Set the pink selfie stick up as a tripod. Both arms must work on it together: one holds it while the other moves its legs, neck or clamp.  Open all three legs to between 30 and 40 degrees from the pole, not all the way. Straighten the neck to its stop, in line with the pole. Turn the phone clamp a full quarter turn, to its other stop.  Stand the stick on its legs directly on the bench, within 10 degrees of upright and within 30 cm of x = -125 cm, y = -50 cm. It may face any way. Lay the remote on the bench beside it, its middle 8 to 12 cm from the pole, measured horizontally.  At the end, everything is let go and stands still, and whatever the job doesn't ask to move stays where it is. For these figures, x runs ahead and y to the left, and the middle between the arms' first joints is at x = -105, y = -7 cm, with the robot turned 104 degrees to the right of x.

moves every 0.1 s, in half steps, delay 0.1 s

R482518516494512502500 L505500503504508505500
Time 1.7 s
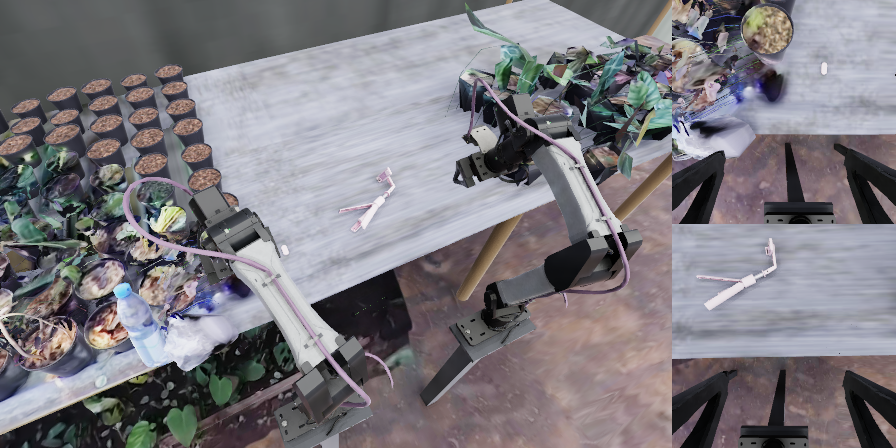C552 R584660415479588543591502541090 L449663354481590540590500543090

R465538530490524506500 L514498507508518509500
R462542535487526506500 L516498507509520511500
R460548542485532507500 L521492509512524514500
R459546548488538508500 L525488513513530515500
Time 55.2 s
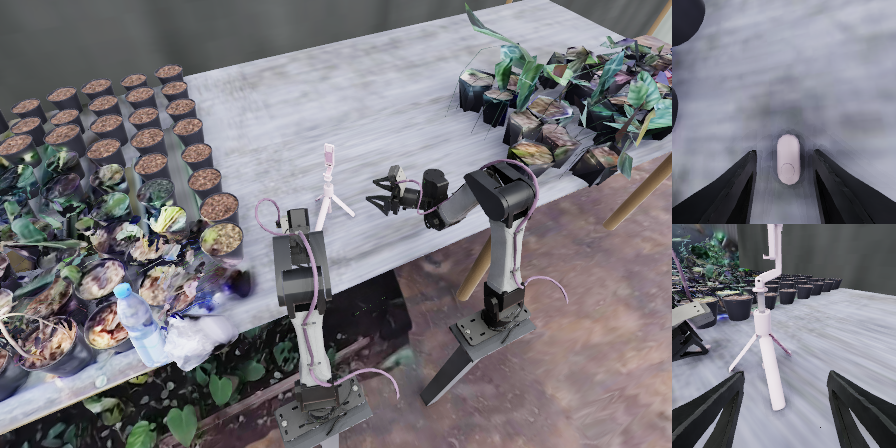C552 R527700439406512533533499594065 L458731406460578547590525536041

R526478499500484494500
R519478497502486496500
R517480498502488496500
R518480500502490496500
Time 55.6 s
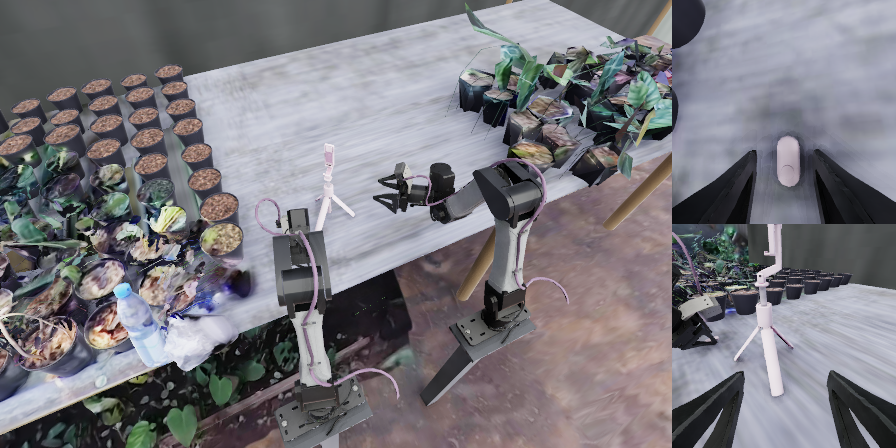C552 R530700440405514527528500596065 L458731406460578548590525535041

R520476501503490495500
R518474503503490495500
R511476501503492497500
R506478498502494499500
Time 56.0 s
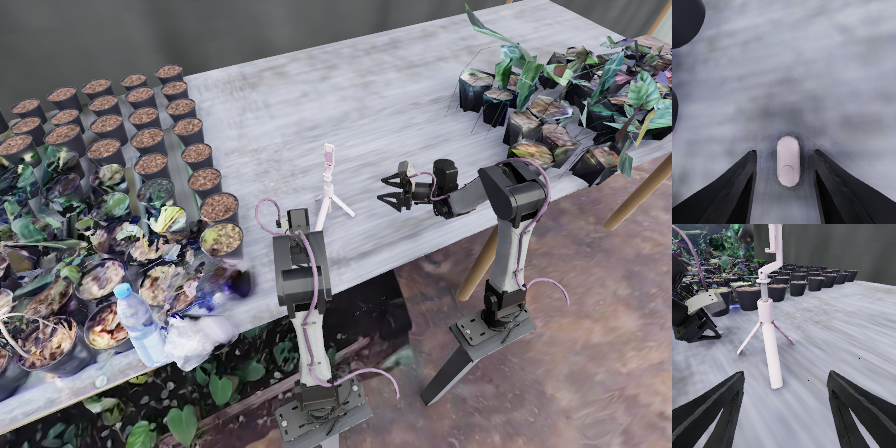C552 R533699441404516524524499597065 L458731406460578548590525535041

R503480495
R503480497
R503478500
R503478500
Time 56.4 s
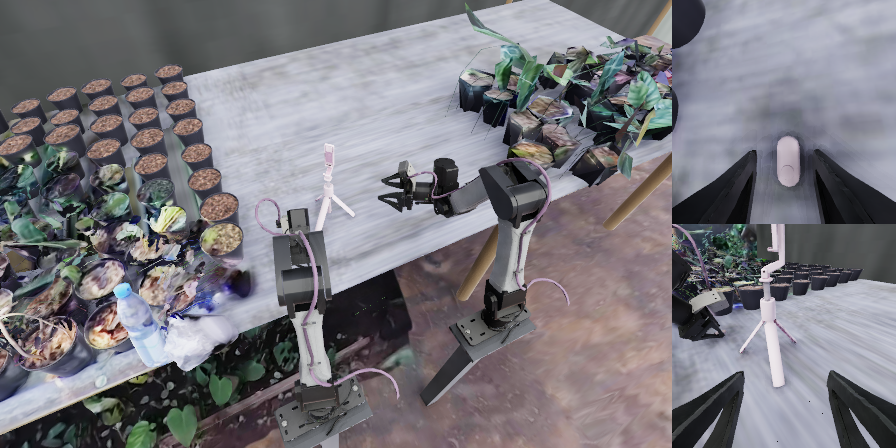C552 R533700440404517522523500597065 L458731406460578548590525535041

R504478502
R503484503
R501494502
hold
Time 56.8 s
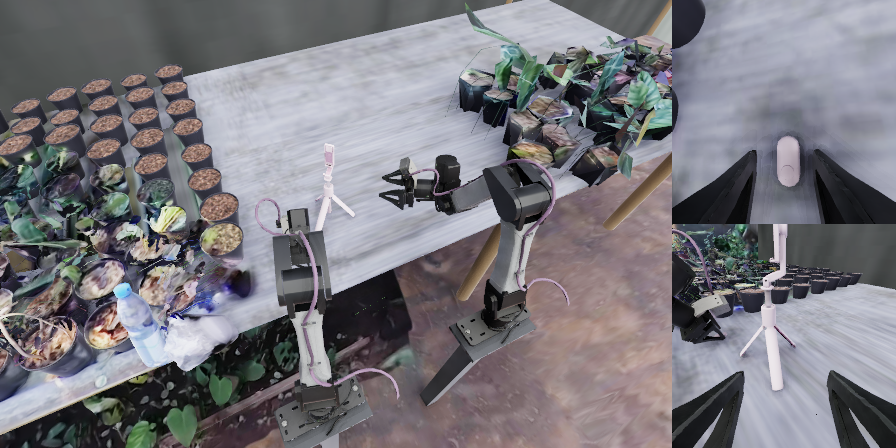C552 R533696440404516522522498597065 L458731406460578548590525535041

hold
hold
hold
L502502499499500498460
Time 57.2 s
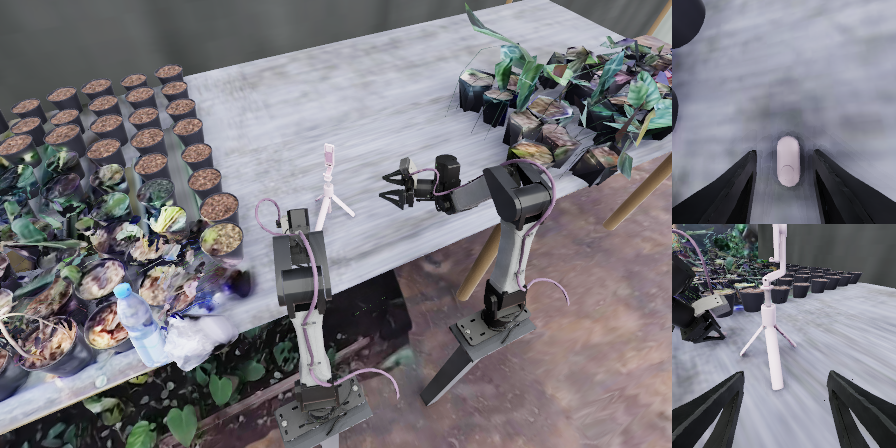C552 R533697440404516522522498597065 L458731406460578548590525535041

L502500499499500498460
L502498499500500500481
L500496500500500500484
L500496500500500500484
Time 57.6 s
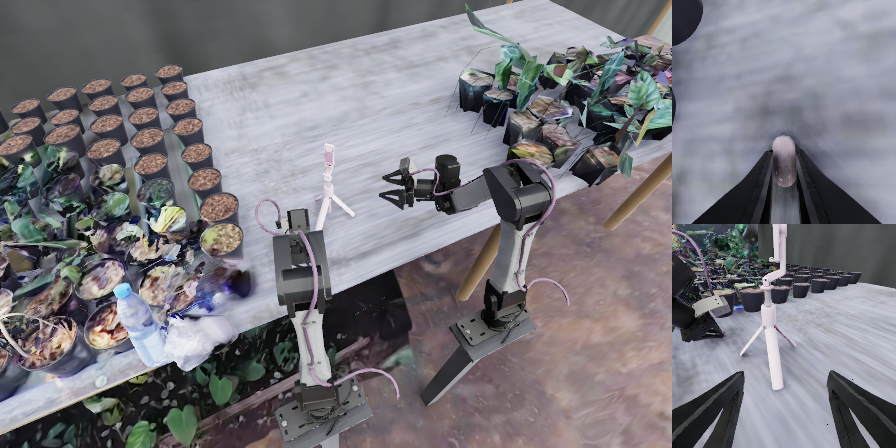C552 R533697440404516522522498597065 L458732406460579547590525535016

L500496500500500500484
hold
L500496500
hold
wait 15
